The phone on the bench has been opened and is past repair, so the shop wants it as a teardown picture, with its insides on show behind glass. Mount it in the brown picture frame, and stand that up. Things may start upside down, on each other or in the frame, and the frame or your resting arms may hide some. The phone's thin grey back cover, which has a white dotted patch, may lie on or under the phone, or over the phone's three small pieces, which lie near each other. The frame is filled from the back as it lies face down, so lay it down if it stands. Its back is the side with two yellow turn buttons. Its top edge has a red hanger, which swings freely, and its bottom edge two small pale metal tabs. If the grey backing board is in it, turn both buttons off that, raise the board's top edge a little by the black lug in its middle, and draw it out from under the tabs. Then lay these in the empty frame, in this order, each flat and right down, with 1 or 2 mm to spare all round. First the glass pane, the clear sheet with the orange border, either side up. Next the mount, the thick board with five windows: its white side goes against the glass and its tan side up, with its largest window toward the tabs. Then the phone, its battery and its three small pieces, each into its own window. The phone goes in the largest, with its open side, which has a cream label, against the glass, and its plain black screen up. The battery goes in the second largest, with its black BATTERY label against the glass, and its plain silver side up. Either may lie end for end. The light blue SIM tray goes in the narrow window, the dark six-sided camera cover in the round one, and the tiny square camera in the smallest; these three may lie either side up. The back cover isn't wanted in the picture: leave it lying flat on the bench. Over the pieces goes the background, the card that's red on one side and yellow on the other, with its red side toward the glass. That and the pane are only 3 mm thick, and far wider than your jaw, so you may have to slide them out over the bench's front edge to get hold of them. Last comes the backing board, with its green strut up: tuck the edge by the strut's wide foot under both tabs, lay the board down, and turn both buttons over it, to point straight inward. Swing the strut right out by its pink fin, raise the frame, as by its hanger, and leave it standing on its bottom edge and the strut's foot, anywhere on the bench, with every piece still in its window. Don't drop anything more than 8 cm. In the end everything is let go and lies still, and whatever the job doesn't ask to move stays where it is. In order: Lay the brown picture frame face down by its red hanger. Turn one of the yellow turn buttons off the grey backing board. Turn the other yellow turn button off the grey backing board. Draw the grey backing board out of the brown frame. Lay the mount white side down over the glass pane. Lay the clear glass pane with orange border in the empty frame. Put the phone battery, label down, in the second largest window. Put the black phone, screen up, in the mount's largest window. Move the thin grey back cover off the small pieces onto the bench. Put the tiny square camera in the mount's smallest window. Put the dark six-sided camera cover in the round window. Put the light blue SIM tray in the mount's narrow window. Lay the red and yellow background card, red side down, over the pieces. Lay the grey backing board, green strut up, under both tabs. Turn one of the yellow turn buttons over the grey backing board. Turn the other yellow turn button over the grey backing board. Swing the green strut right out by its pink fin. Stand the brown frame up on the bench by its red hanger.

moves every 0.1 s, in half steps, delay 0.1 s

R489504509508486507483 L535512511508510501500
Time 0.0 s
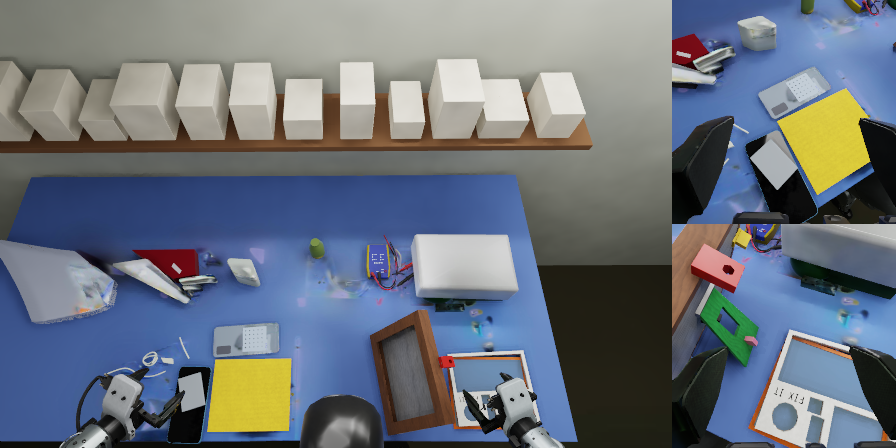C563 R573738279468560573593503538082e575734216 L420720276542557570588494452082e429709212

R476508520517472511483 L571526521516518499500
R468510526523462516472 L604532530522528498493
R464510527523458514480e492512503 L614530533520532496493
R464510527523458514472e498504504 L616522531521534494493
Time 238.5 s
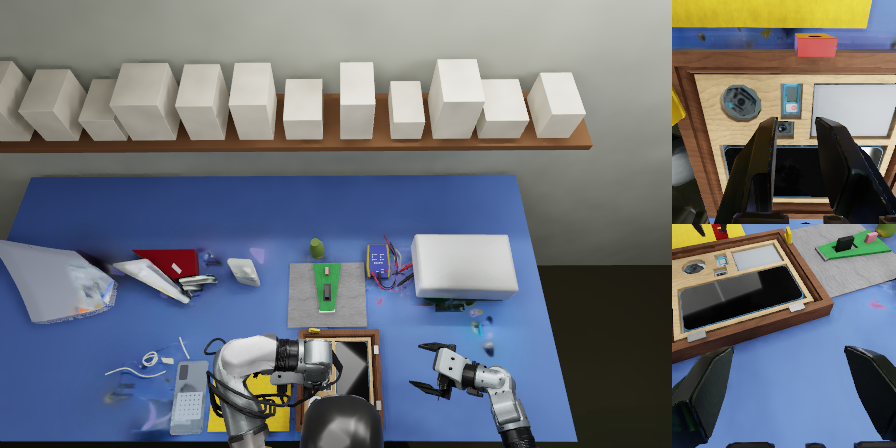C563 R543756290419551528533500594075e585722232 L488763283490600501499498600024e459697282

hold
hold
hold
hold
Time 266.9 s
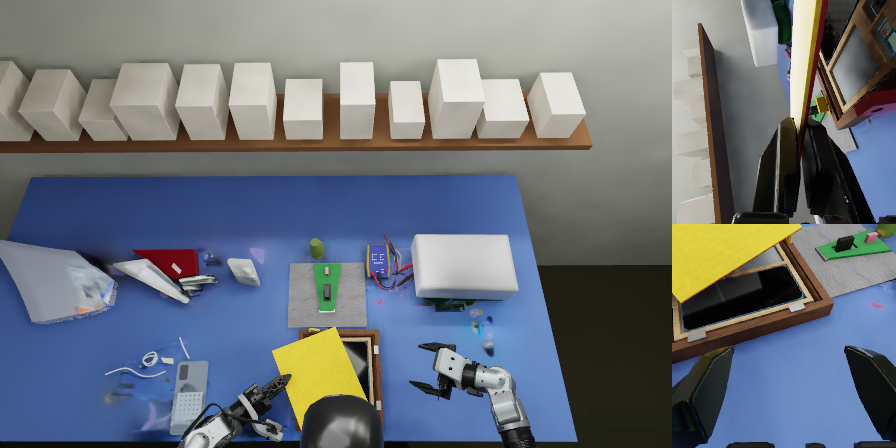C563 R543756290419551528533500594075e585722232 L478751287580527554471596494003e426715227

L547488546488550503498
L543500537484550505498
L535532517482534503498
L524556500486516503498
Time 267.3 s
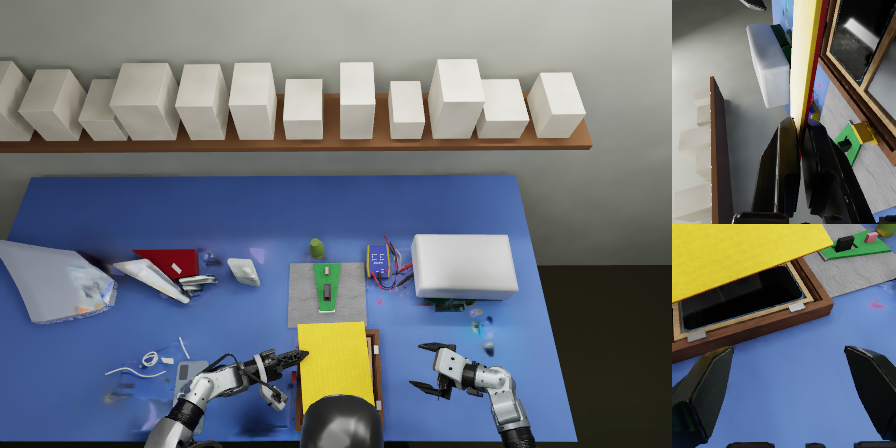C563 R543756290419551528533500594075e585722232 L487749296591530529469595499003e426720244

L506542494494504504498
L502506506
L497488510506500500498
L501482512508500499498
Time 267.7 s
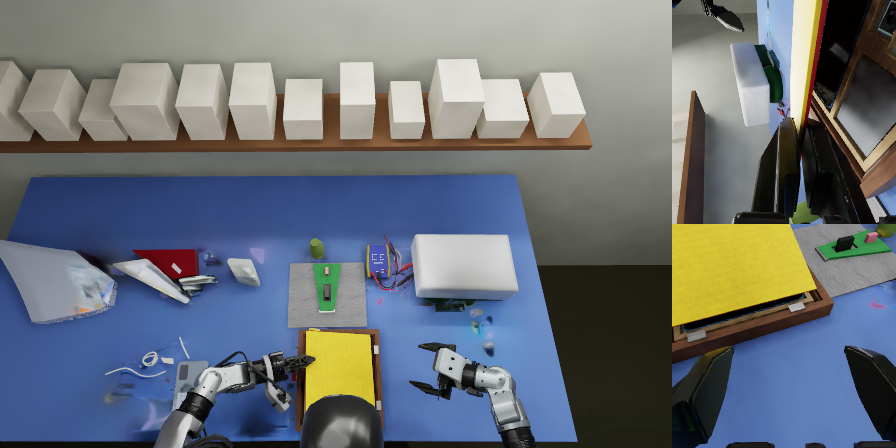C563 R543756290419551528533500594075e585722232 L488756294591534525467594493003e428725246

L501480512508500499498
L501478510508500497498
L501478510508502497498
L501478510508502497498
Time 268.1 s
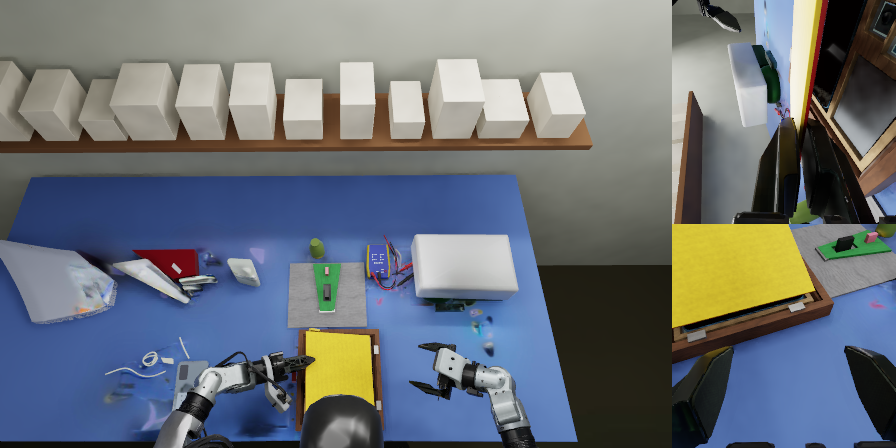C563 R543756290419551528533500594075e585722232 L488757293590535525466594493003e428725246

L501476512508500497498
L501478512508500497498
L501478512508500497498
L501476512508500497498
L501476512508500497498
L503476512508500497498
L503476512508502497498
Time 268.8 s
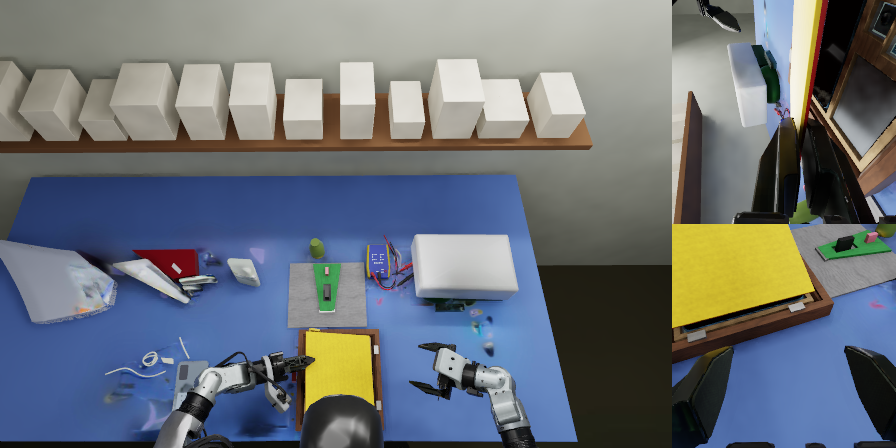C563 R543756290419551528533500594075e585722232 L488757294590535525466594493003e428725246

L501476512508502497498
L501476512508500495498
L501478510508500495498
L501478512508500495498
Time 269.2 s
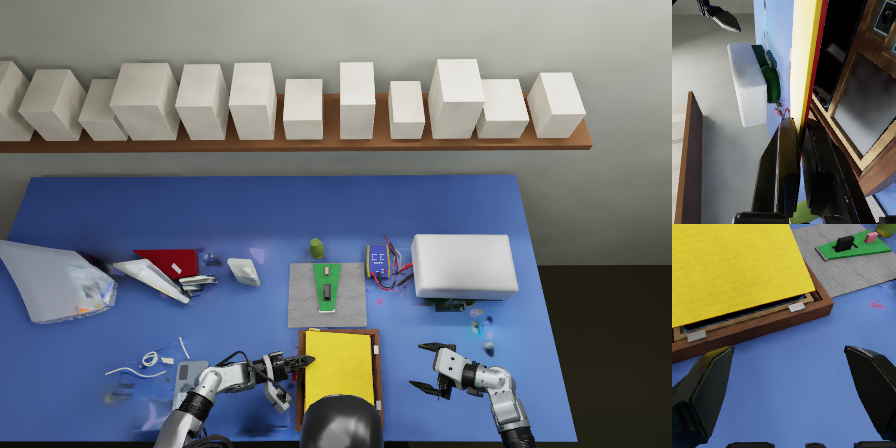C563 R543756290419551528533500594075e585722232 L488757293590535525466594492003e428725246

L503476512510500497498
L501476512510500497498
L501476512510500497498
L501476512510502497498
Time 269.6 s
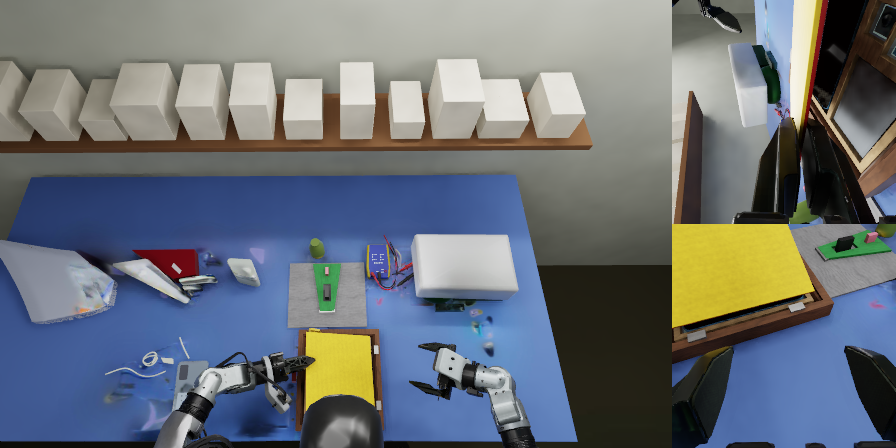C563 R543756290419551528533500594075e585722232 L488757293590534525466594492003e428725246

L501478512510502497498
L501478512508500497498
L501478514508500497498
L501476514508500497498
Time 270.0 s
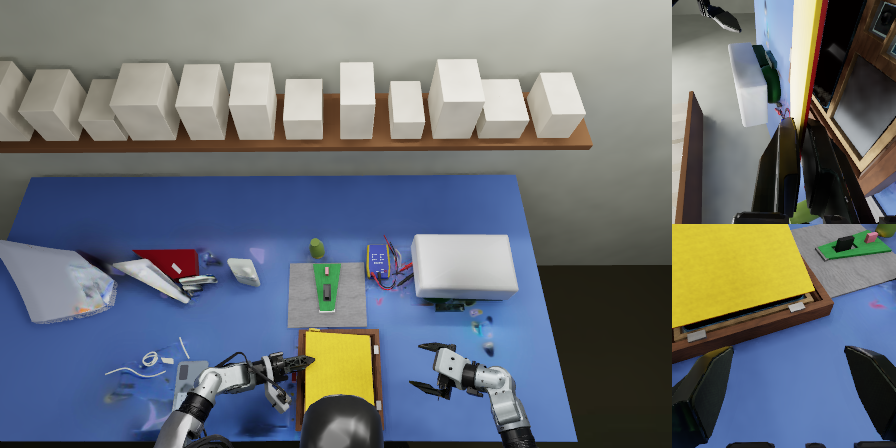C563 R543756290419551528533500594075e585722232 L488757293590535525466594493003e428725246

L503476512508500497498
L503476512508500497498
L501484512513504491498
L499494512515506487498
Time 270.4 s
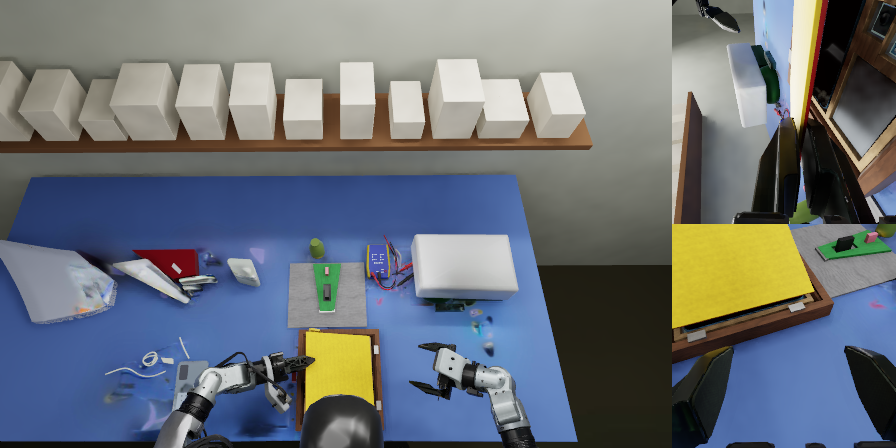C563 R543756290419551528533500594075e585722232 L488757294591533525467594493003e428726246

L497502512513506491498
L497504512510504497498
L501494510508502499498
L501486512508500497498
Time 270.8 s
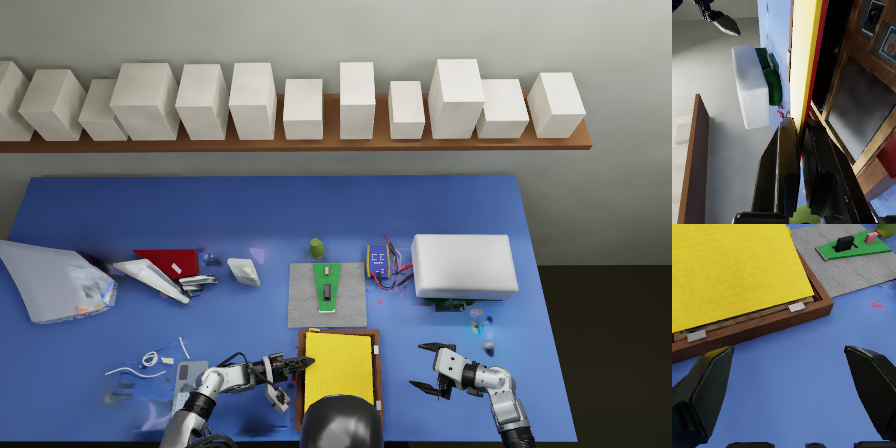C563 R543756290419551528533500594075e585722232 L488760294592531524469595496003e429728247

L501480512508500497498
L501480512508500497498
L501480512508500497498
L501478510508502497498
L501478510508502497498
L501478512508500497498
L501478512508500497498
L501478512508500497498
L503476512508502495498
L501478512508500495498
L501478512508500497498
L501478512508500497498
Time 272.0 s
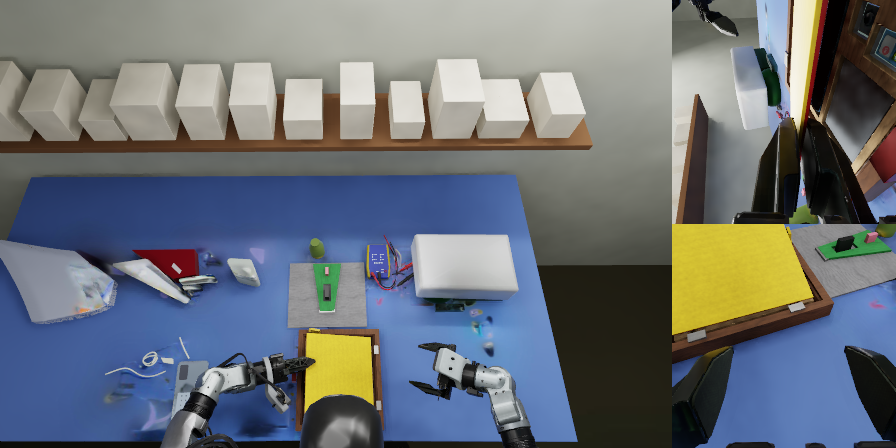C563 R543756290419551528533500594075e585722232 L488761293592531524469595496003e429729247

L501478514508500497498
L501476514508500497498
L501476514508500497498
L503478514512500497498
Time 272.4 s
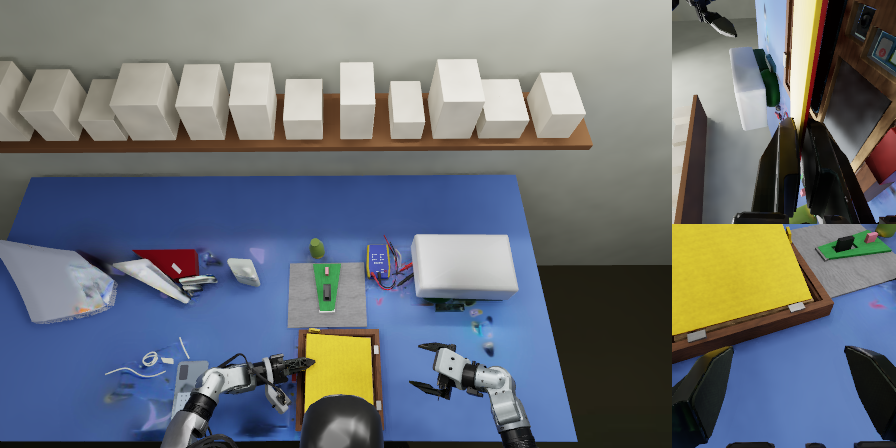C563 R543756290419551528533500594075e585722232 L488761293592531524469595496003e429729247

L507480515514500499498
L507476513514500499514
L507470513510502497509
L507466513508502497517
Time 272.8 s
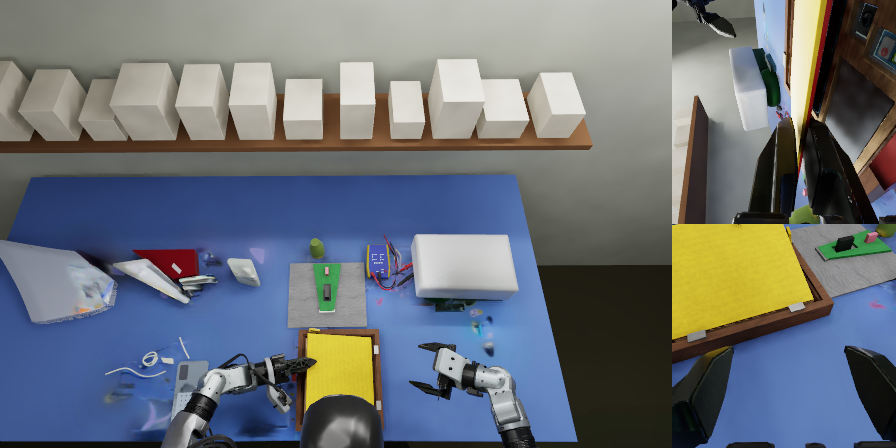C563 R543756290419551528533500594075e585722232 L489761293592531524468595498013e429729246

L505464512508500497510
L503472512509500513506
L501480514510500529500
L499486514509502539500
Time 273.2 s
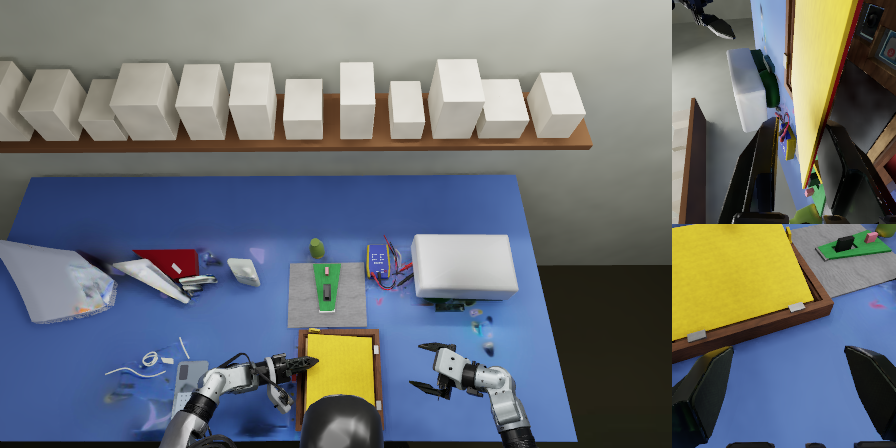C563 R543756290419551528533500594075e585722232 L489760293589540524460591497022e429727247

L501486514509502541500
L501488512507502541500
L501490510507502541500
L499492510507502543500
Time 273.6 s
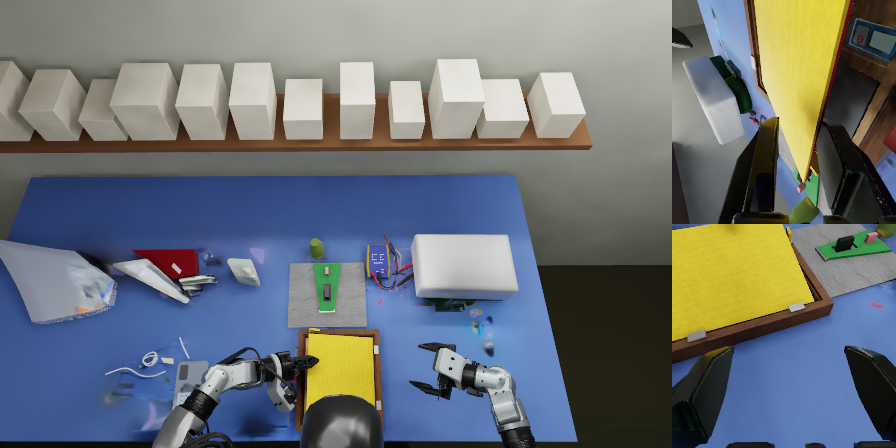C563 R543756290419551528533500594075e585722232 L488762294575562523437577499022e428723249

L497494510507500543500
L493492510506500531500
L487488509505500516500
L481486511506500504500
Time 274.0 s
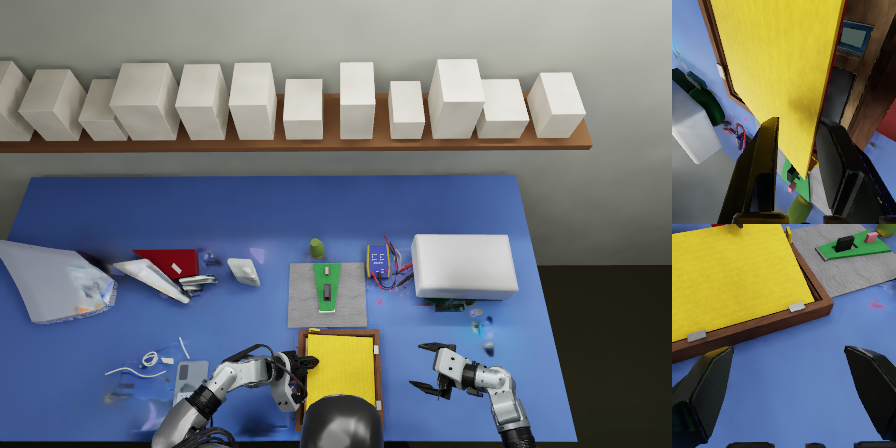C563 R543756290419551528533500594075e585722232 L487763293560576522422562498022e428721251

L479484512508502501500
L473470516508502499500
L469456518510502499500
L463436515508500497500
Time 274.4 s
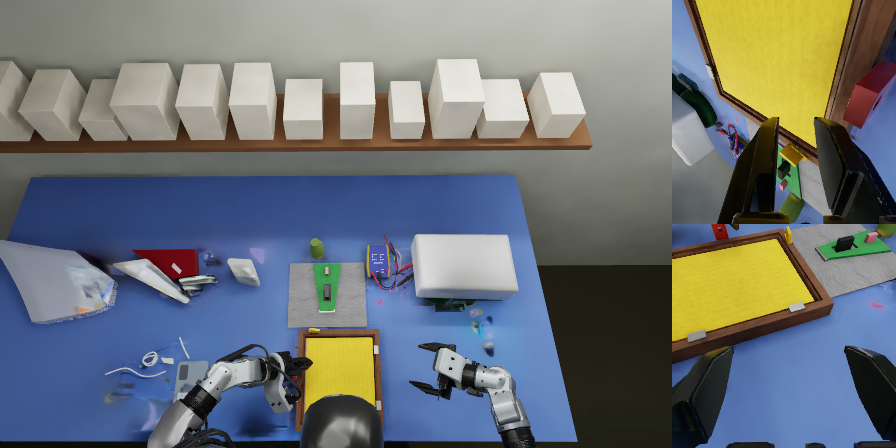C563 R543756290419551528533500594075e585722232 L481762293559578522420560499022e427717249

L463424513508500495500
L477436514508500495500
L495456514508502495500
L507474515508502495500
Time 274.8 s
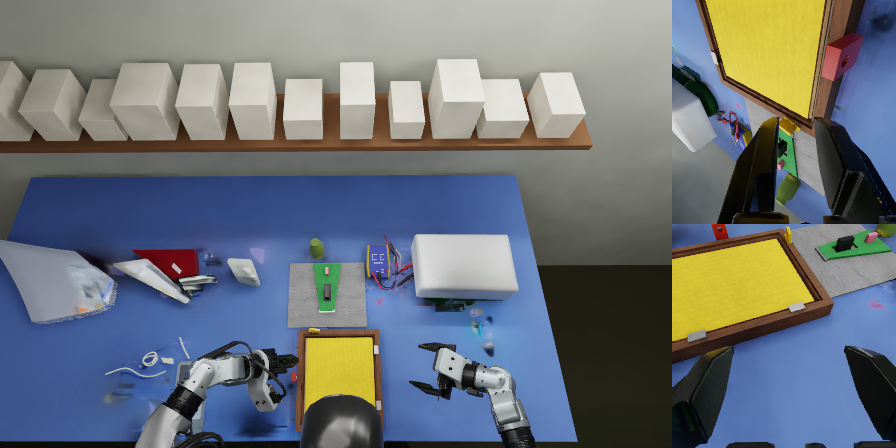C563 R543756290419551528533500594075e585722232 L477755293559578521421561499022e425711247

L503478514508500497500
L503478514508500497500
L503478514508500497500
L503478516510500497500
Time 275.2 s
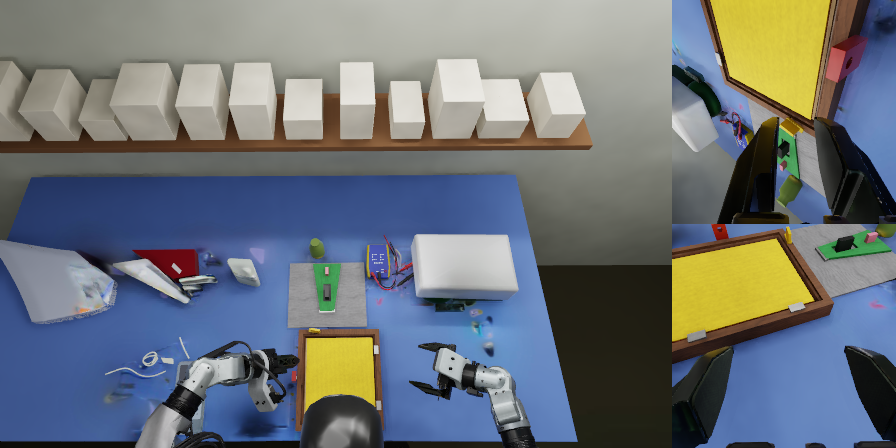C563 R543756290419551528533500594075e585722232 L477755293560577521421561499022e425711247

L503478516510500497500
L503478516510500497500
L501480516510500499500
L501480516508500499500
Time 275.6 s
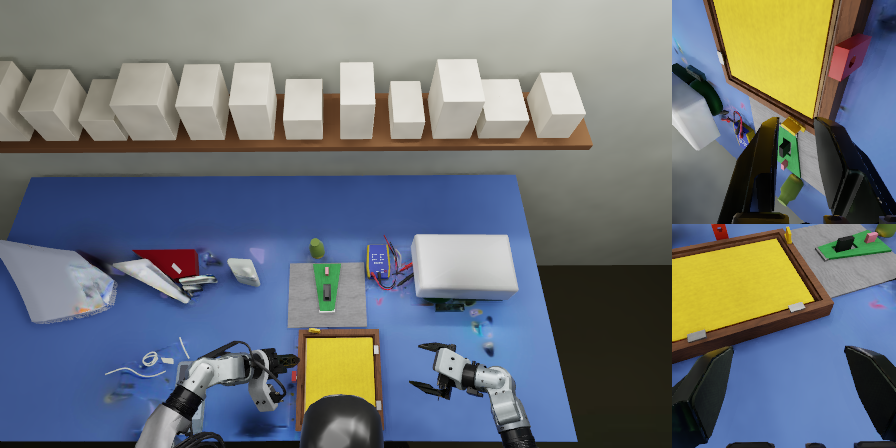C563 R543756290419551528533500594075e585722232 L477755293560577522421562499022e425711247

L499482516508500499500
L501480514508500499500
L503482512508500499500
L503482512508500499500
L501480514508500499500
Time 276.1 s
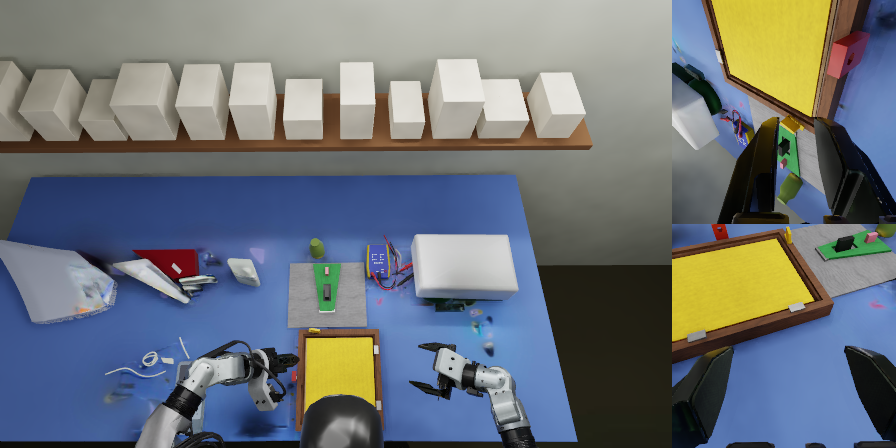C563 R543756290419551528533500594075e585722232 L476755293560577522421561498022e425711248

L503480512508502497500
L503480512508502497500
L503480512508502497500
L503480514508500499500
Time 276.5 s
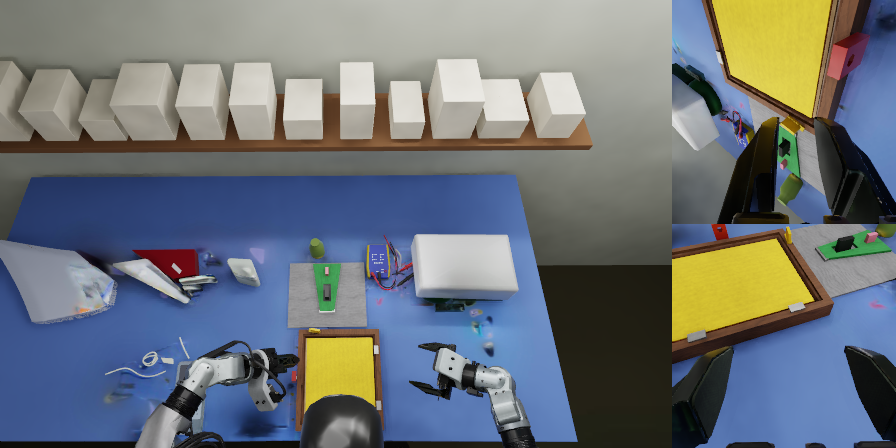C563 R543756290419551528533500594075e585722232 L477755293560577521421562499022e425711248

L501480514508500499500
L503480514508500499500
L503480514508500497500
L503480514508500497500
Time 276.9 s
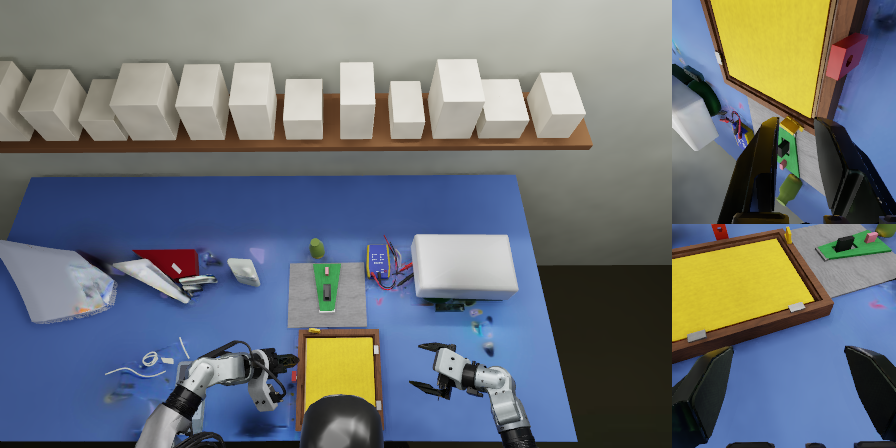C563 R543756290419551528533500594075e585722232 L477755293560577521421561499022e426712248

L522468548506476478500
L542456579503452462500
L549450596490434449500
L541450593482432448500
L534456583472438448500
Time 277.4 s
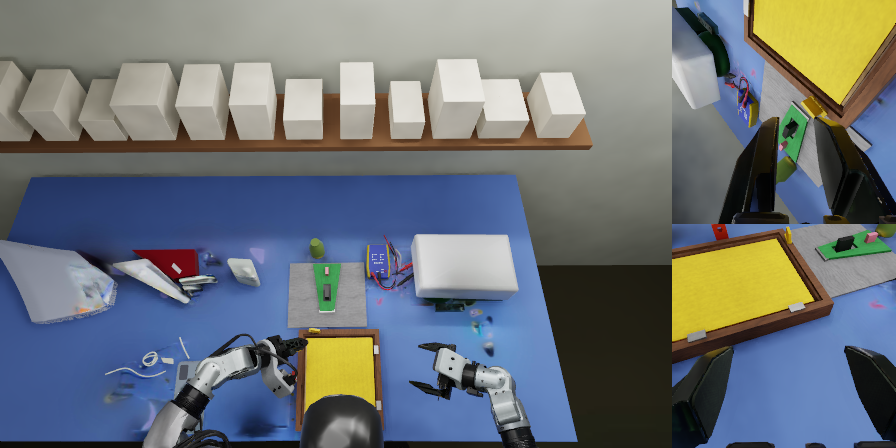C563 R543756290419551528533500594075e585722232 L483752305567565536442576470022e427719250

L526460576468440447500
L520462574464444445505
L514464573464444443505
L512464575464446441500
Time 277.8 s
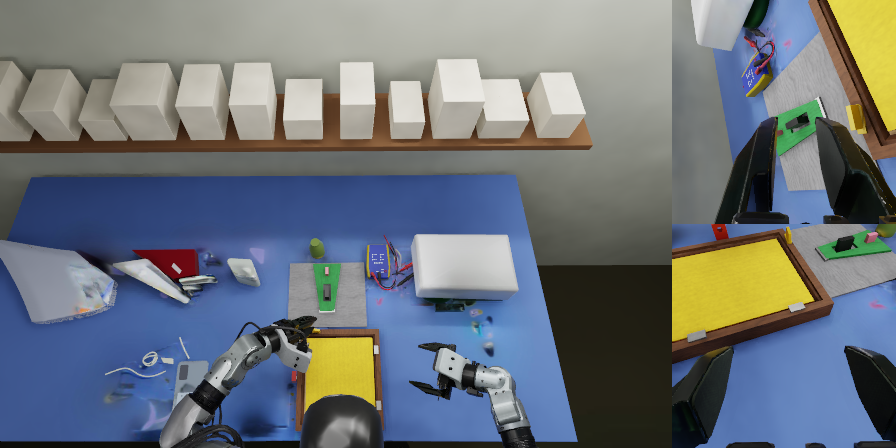C563 R543756290419551528533500594075e585722232 L489750315572553545483576437026e431728254

L508464577466446441500
L506462583470444442500
L504466583472442442500
L504472583472440444500
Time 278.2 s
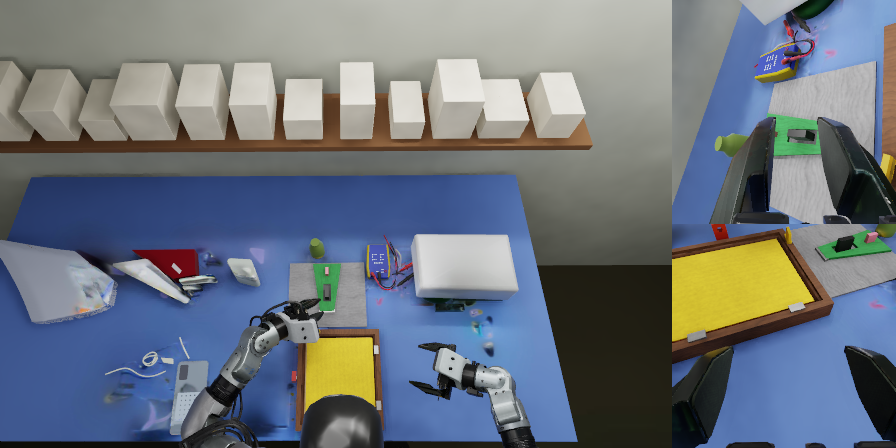C563 R543756290419551528533500594075e585722232 L492749325572541556529555422027e438735258

L504476583472438446500
L506486579470434452505
L508492575467432453505
L505500567465430461500
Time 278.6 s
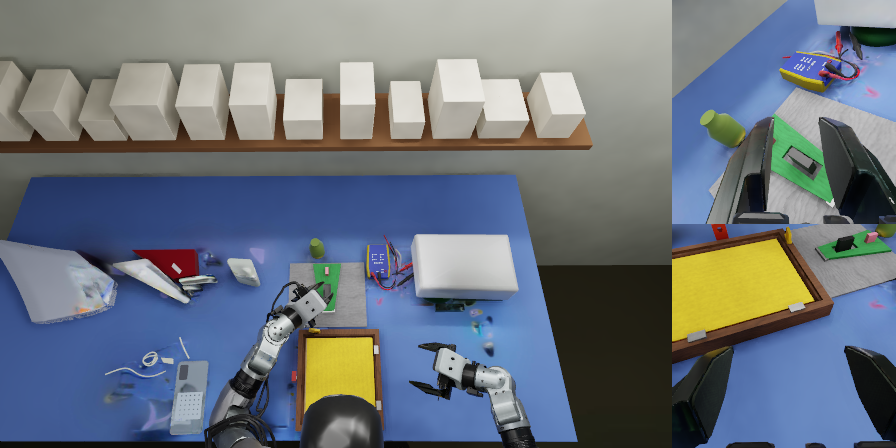C563 R543756290419551528533500594075e585722232 L497751335561535571569522431031e450742263

L501506564464428467500
L488510557459426481500
L478516550457426491500
L465526531450430502500
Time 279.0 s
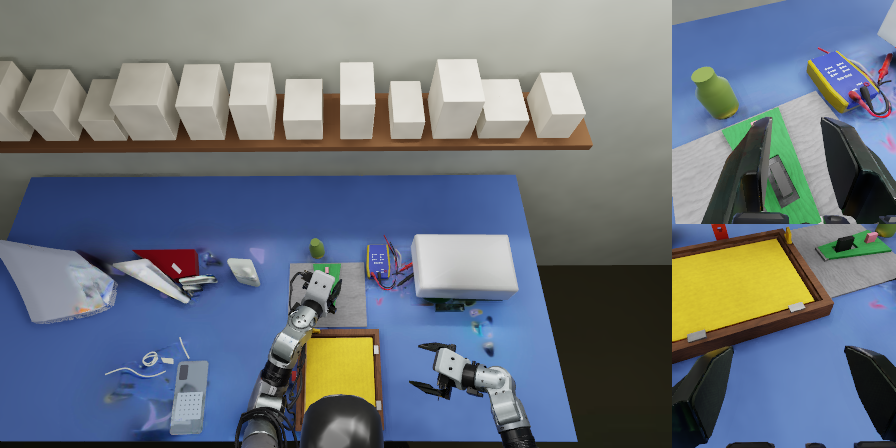C563 R543756290419551528533500594075e585722232 L499756343535548580593494463031e467743269

L461536515445434508500
L467538487438446517500
L478540468434456523500
L486522473456476519500
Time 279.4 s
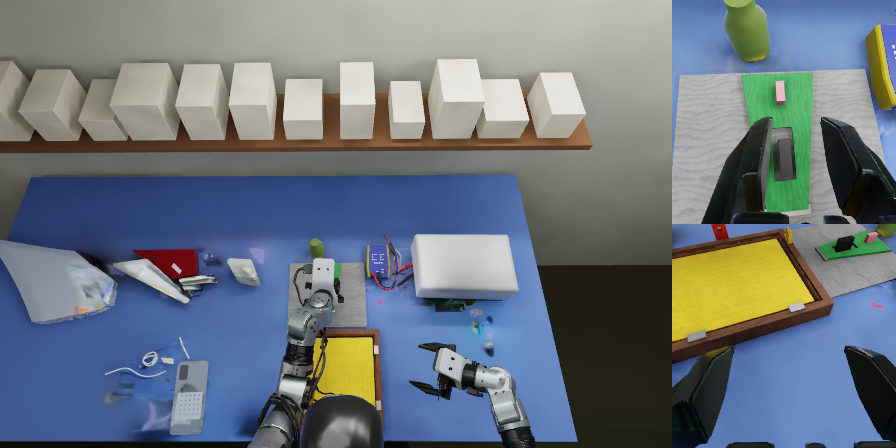C563 R543756290419551528533500594075e585722232 L496764341506577563600493498031e480736275

L491508485481488513500
L492486503501496508500
L493474513508498507500
L499468516510500505500
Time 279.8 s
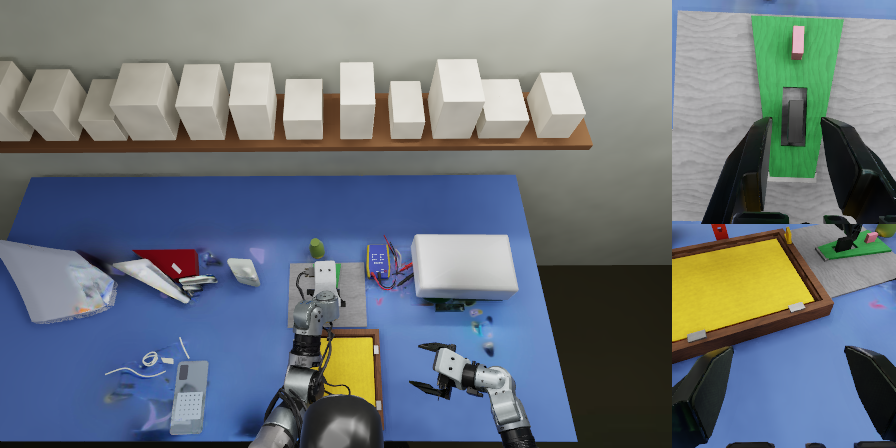C563 R543756290419551528533500594075e585722232 L495769338501585553600497503031e483733277

L501468516510500505500
L501468516510500505500
L499468516510500503500
L499468516510500503500
L501468516510500505500
L501468518510500505500
L499468518510498505500
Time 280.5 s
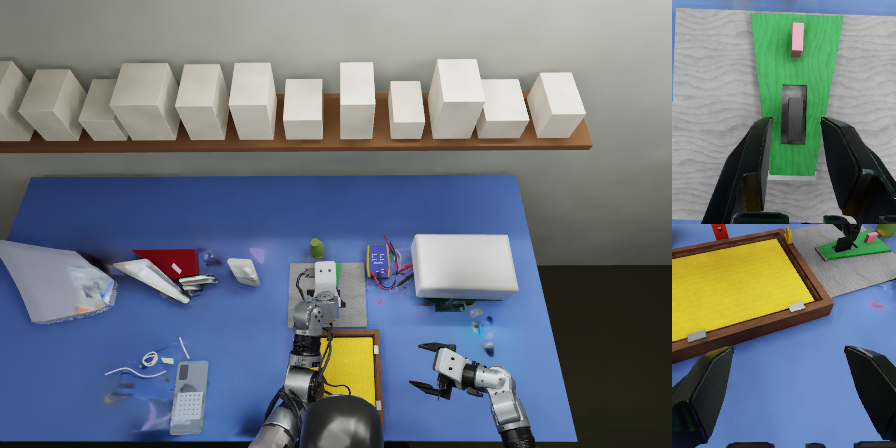C563 R543756290419551528533500594075e585722232 L495769337501585552600497503031e483733276

L501466518512500505500
L500464520512498503500
L500464520512500503500
L501466518512500505500
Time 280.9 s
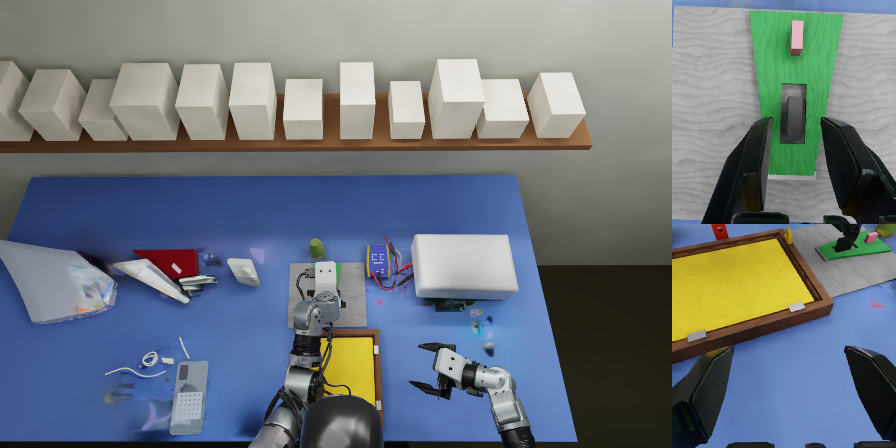C563 R543756290419551528533500594075e585722232 L495769337501585552600497503031e483733276

L501466518512500505500
L498478526512500505500
L497492534512500505500
L496498532510500505500
L496492528512500507500
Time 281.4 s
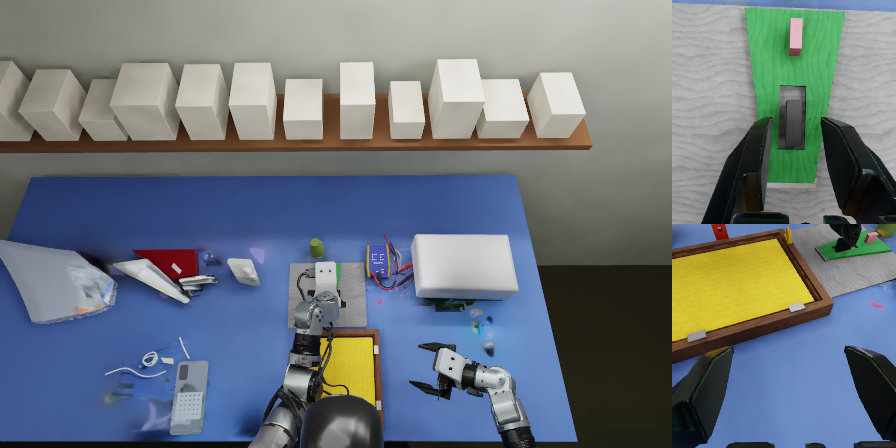C563 R543756290419551528533500594075e585722232 L495773338502585552600496503031e482733277

L498484522512500505500
L499482516512500505500
L497486508510500505500
L498490502510500505500
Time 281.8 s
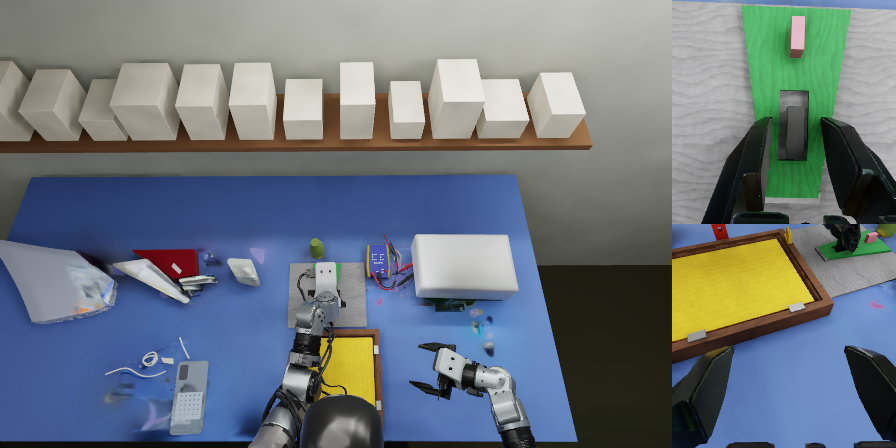C563 R543756290419551528533500594075e585722232 L495774339502584554600496503031e482733276

L498490502508500507500
L496488504504500506500
L494488506501500508500
L496488506502500506500
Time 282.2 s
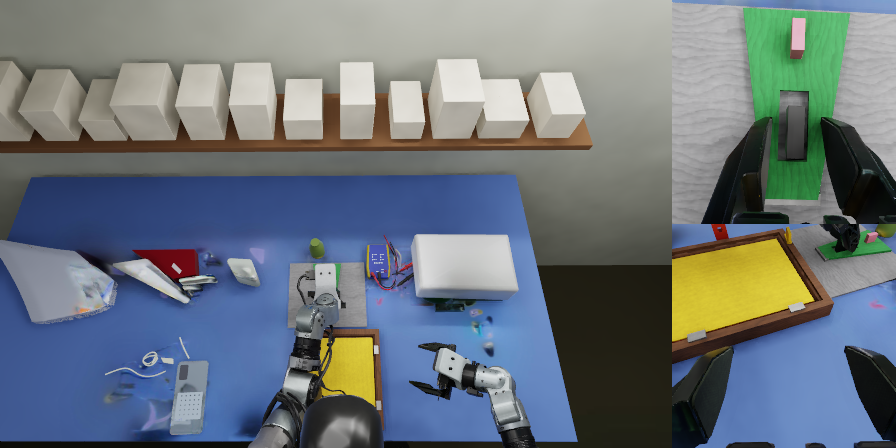C563 R543756290419551528533500594075e585722232 L495774339502583556600496503031e482735275

L496488506504500506500
L498488506504500506500
L496488506504500506500
L496488506502500506500
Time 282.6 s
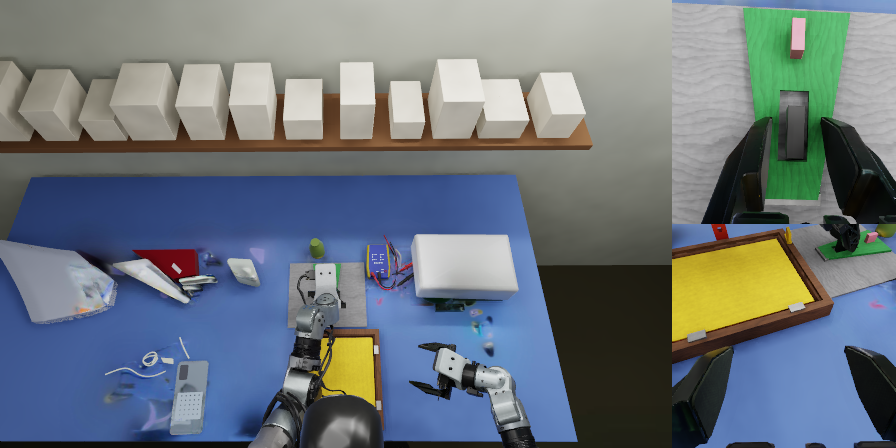C563 R543756290419551528533500594075e585722232 L495774339502583556600496503031e482735275

L496488504502502506500
L496490504502502506500
L496488506504500506500
L498488506504500506500
